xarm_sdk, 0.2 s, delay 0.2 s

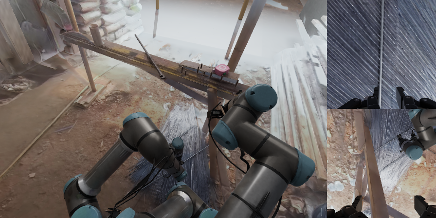R 378 -304 731, 50 0 -87, -2 100 -1, 87. L 460 -161 90, 7 -6 -100, 82 57 2, 32. Camera -88 -45 1284, 67 0 -74, 2 -100 2
right.set_servo_cartesian([378.2, -304.4, 730.7, -179.4, 29.9, -178.6])
right.set_gripper_position(847)
left.set_servo_cartesian([460.0, -161.4, 90.0, 178.6, 5.4, 124.5])
left.set_gripper_position(313)

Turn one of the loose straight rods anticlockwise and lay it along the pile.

left.set_servo_cartesian([435.6, -140.7, 41.2, 180.1, 3.3, 122.9])
left.set_gripper_position(311)
